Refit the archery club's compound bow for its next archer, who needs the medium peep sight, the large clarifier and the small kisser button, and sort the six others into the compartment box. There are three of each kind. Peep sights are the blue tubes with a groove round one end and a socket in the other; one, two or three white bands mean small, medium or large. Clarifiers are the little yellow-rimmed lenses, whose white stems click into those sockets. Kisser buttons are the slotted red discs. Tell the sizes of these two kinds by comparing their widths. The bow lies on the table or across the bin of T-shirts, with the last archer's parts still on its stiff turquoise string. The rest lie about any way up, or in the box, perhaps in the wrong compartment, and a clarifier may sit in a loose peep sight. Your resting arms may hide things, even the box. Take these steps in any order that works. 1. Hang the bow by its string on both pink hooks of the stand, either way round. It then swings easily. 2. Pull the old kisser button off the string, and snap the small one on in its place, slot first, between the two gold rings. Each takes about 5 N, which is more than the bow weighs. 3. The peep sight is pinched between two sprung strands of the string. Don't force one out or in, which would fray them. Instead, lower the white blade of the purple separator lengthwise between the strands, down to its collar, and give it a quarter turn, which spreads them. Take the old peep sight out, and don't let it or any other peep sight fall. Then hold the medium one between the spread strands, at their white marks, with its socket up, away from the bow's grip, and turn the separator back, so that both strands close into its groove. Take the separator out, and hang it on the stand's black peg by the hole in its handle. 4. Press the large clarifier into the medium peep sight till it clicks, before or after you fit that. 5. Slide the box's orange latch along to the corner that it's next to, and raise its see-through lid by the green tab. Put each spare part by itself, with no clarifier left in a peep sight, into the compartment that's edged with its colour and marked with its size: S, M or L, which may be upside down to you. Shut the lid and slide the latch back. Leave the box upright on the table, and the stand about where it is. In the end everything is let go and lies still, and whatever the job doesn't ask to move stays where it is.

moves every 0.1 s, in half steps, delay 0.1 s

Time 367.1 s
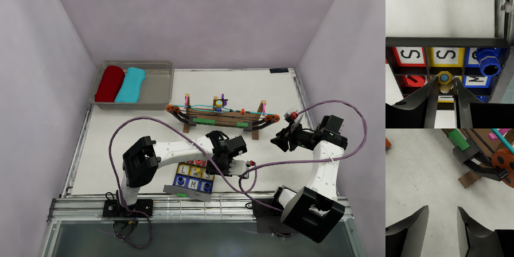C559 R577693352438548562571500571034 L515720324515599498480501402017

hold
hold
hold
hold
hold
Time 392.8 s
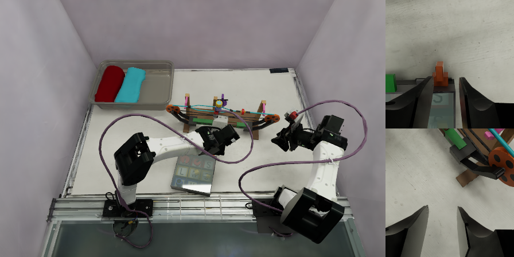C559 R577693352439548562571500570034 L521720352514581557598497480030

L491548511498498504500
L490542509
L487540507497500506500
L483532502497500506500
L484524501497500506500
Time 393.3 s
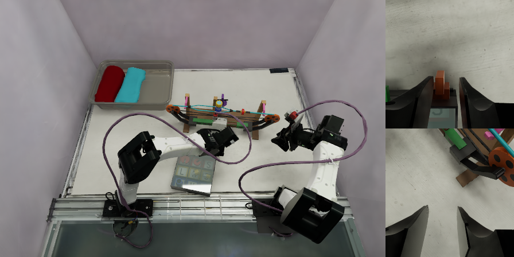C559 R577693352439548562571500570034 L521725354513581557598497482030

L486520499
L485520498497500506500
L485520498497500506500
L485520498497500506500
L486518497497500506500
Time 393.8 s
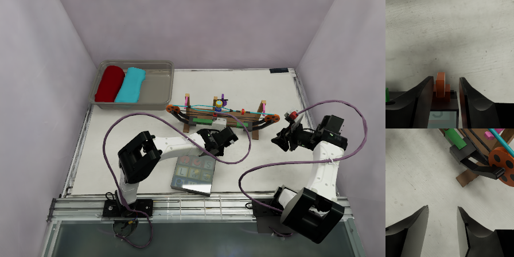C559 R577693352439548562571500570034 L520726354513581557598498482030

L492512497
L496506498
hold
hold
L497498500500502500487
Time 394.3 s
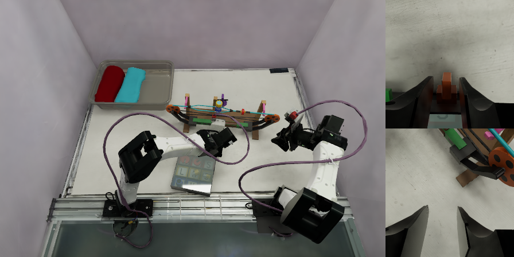C559 R577693352439548562571500570034 L519728354511582557598499482030

L494498503500502500487
L489498502500500500491
L487494504
L484492504
L483490502
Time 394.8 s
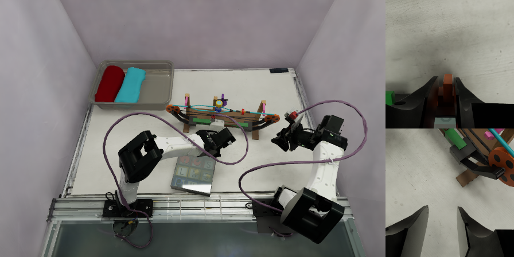C559 R577693352439548562571500570034 L517730355510582557598500482018

L482486501
L480482499
L479480498
L480480496
L483480496
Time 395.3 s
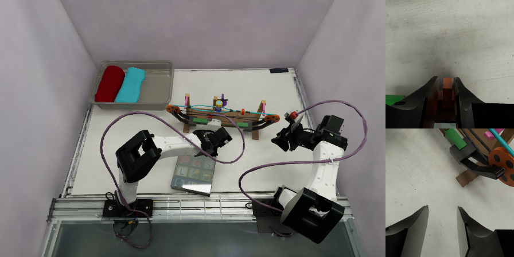C559 R577693352439548562571500570034 L514731356509582557599501483018

L486480497
L487480495
L487480495
L492480494
L495480494
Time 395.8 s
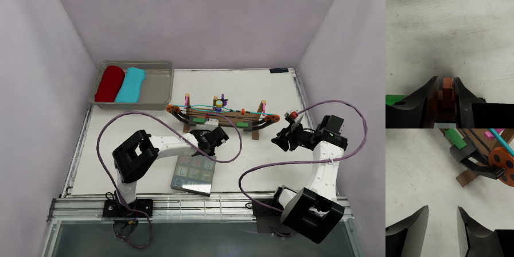C559 R577693352439548562571500570034 L512730356510581557598500483018

L495480494
L495480494
L495480494
L495482494
L496486496
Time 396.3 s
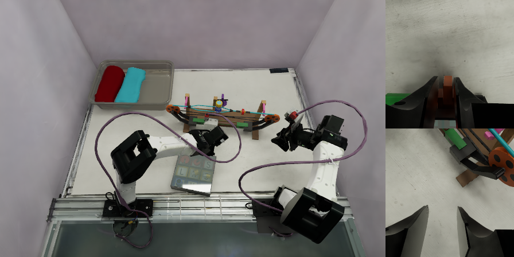C559 R577693352439548562571500570034 L511729356511581557598499482018

L497494497
hold
L499504499
L499504499
L499504499
L499504499
L499504499
L499504499
L499504499
L499504499
L499504499
L500498494499500501505
L502492487497500503505
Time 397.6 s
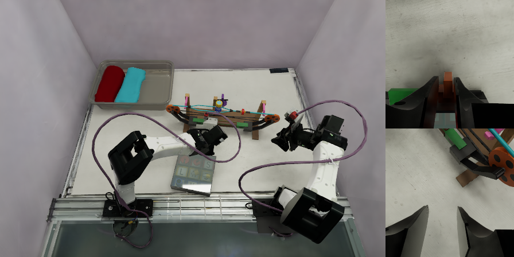C559 R577693352439548562571500570034 L511728355511581557598499481019

L501480483
L504466483
L502448485
L505432482
L511424482
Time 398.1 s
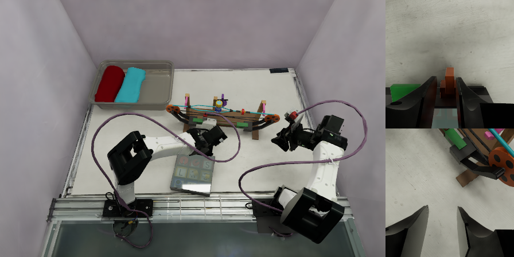C559 R577693352439548562571500570034 L508726353508584554598502482023

L516420485505500493500
L523436495506500492500
L527450503509500489500
L514458512509496489500
L501456518509492489500
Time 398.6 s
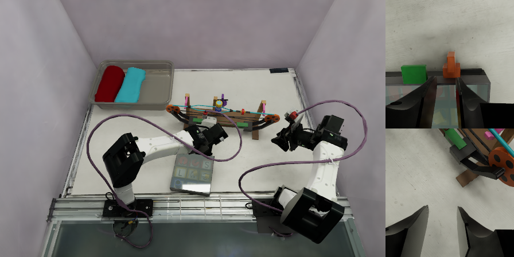C559 R577693352439548562571500570034 L507720351507585553598504481023

L483448526509488489500
L468444530509484489500
L446440536507478490500
L431444534507476493500
L411446527506472495500
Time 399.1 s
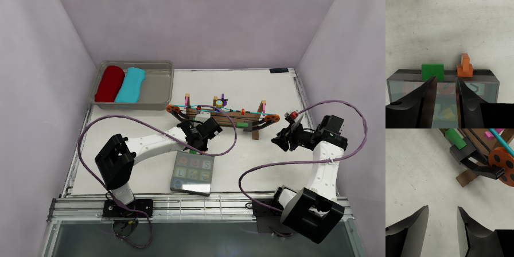C559 R577693352439548562571500570034 L500712355505584555599501489023

L397450521504470499500
L386452515504468499500
L383452512504468499500
L380456502504466499500
L380458496504466499500
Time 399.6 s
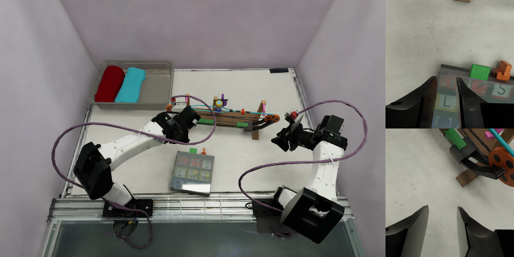C559 R577693352439548562571500570034 L478704358495584555600501508023

L386464488504466502500
L389468482504468502500
L399474479504470502500
L406478478504470502500
L420482478504474502500
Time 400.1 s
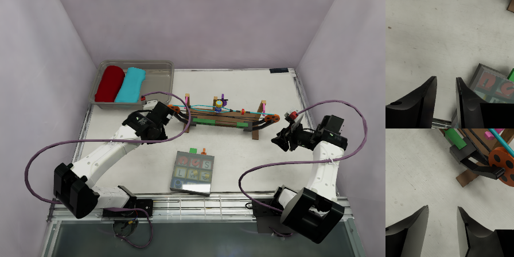C559 R577693352439548562571500570034 L456697354484583553596500528023

L431486481504476502500
L445490485504480502500
L457492488504482502500
L471494494506486500500
L477494499506488500500
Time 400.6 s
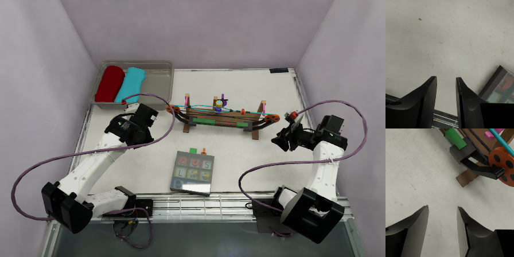C559 R577693352439548562571500570034 L446695349479583551592500538023

L486496505506492500500
L493496510507494502500
L497498511507496502500
L498498513506496500500
L499496514506496500500
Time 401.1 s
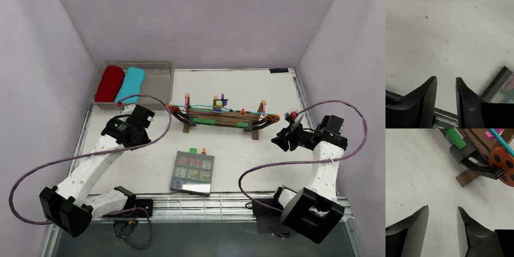C559 R577693352439548562571500570034 L444695348478584550592500540023

L499494514507496502500
L501494513508496500500
L501496513506496500500
L504496510
L505498509
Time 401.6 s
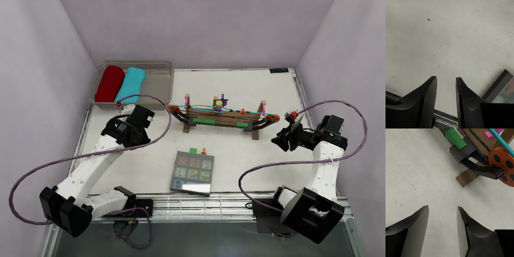C559 R577693352439548562571500570034 L443695349476582551591500542023

L505498506
L504498504
L503498503
hold
hold
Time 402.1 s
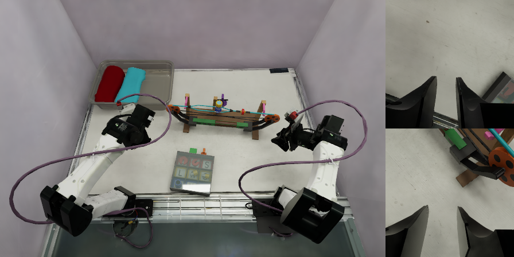C559 R577693352439548562571500570034 L444695350476582552591500543023

hold
hold
hold
hold
hold
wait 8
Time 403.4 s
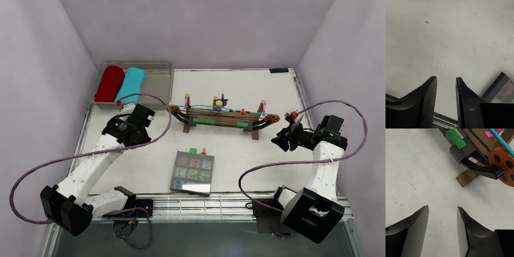C559 R577693352439548562571500570034 L444695350476582552591500543023

hold
hold
hold
hold
hold
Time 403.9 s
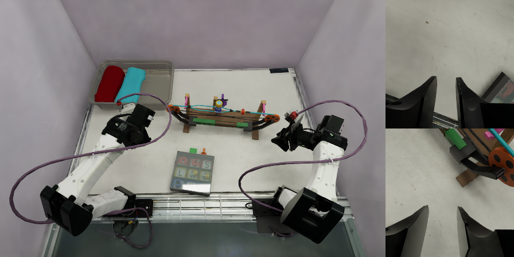C559 R577693352439548562571500570034 L444695350476582552591500543023

done
